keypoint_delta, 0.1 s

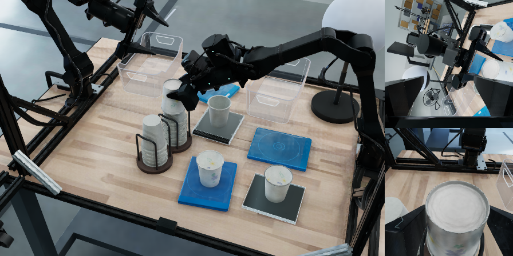R -52 719 978, -85 47 24, 28 1 96, 57. L -91 579 1012, 88 34 -33, -42 88 -21, 79. Camera 917, 0 66 75, 100 0 0

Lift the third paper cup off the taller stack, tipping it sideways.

R501467499501500505498500496 L500500500498504499502496501
